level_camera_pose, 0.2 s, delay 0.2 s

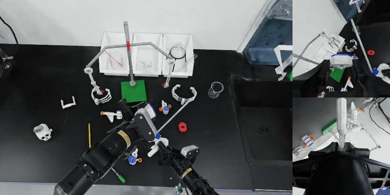R 65 728 184, -56 23 80, -71 -63 -32, 8. L 4 545 237, 53 43 73, 47 57 -68, 43. Camera 839, 0 88 47, 100 0 0
R516682296444523580429437468008 L501636309553543573547557432043

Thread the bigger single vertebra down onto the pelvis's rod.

R516682296444523580429437468000 L511625311563523574556552436000
